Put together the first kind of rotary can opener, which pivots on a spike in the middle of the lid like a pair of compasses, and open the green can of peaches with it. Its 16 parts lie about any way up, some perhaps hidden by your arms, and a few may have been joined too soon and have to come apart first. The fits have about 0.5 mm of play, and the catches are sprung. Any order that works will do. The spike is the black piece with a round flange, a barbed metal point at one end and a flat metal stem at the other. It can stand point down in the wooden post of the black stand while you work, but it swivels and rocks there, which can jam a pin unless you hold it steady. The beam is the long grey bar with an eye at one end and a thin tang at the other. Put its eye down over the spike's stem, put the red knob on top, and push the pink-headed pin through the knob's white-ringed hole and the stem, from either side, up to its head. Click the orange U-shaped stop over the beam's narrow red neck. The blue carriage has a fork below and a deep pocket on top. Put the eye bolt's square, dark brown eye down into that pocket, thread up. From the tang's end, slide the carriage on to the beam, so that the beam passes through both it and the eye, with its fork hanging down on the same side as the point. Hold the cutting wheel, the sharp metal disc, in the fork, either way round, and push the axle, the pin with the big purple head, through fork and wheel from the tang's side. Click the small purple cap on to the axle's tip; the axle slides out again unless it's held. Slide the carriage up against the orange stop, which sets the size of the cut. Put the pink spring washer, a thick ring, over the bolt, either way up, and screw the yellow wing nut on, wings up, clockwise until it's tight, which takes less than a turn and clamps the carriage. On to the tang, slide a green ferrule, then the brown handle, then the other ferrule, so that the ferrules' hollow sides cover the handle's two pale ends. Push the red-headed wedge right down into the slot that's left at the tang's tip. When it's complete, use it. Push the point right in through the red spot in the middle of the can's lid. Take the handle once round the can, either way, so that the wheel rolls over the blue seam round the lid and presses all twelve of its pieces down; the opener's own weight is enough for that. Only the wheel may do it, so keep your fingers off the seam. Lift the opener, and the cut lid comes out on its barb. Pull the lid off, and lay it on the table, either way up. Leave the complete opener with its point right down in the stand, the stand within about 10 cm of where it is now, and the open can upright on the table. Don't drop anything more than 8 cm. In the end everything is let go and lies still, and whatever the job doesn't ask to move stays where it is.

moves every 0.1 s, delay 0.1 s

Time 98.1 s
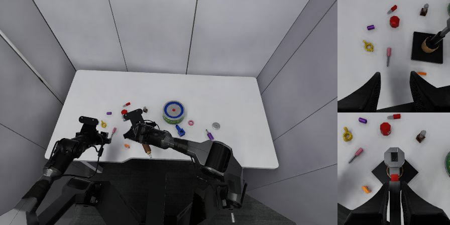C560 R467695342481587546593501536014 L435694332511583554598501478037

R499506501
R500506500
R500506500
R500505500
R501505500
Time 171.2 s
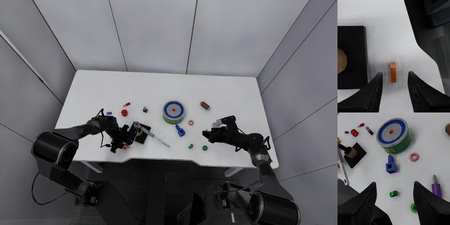C560 R548690337447570548585539535049 L450727325514599494463499407032

L503508500
L502506501
L502503501
L501502501
L501501501
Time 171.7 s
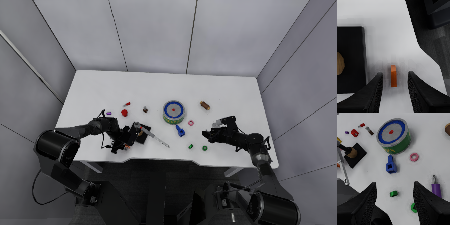C560 R548690337447570548585539535049 L450729325514599494463500407032

L501501501
L501501501
L501501501
L501501501
hold
L501501501501500500468
L500501500501500500468
L500501500500500500482
L500500500500500500494
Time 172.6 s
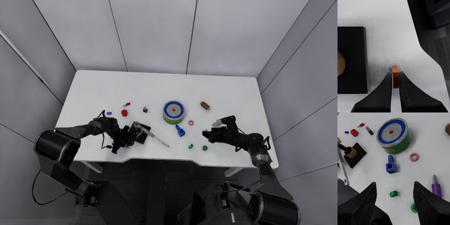C560 R548690337447570548585539535049 L451730325515599495464501407007

L500500499500500500494
L500500499500500500494
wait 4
L500491499
L500481499
L503467497500497500494
L507456497501494500494
L512443501502485501494
L515435503502476501494
